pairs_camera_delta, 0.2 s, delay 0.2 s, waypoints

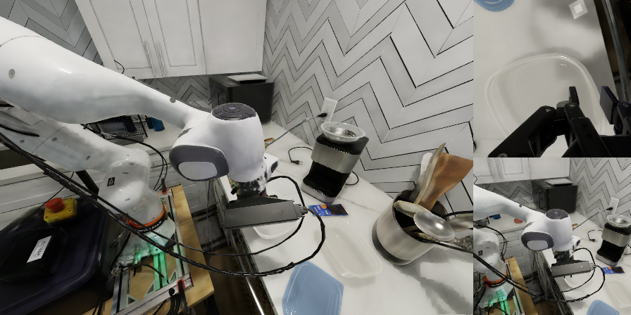R 60 186 450, 19 78 60, -98 16 10, 28. Camera 508, -2 -82 -58

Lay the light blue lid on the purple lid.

position x=+74 y=+76 z=-85 rotation rx=+1.2 ry=+21.1 rz=+25.9
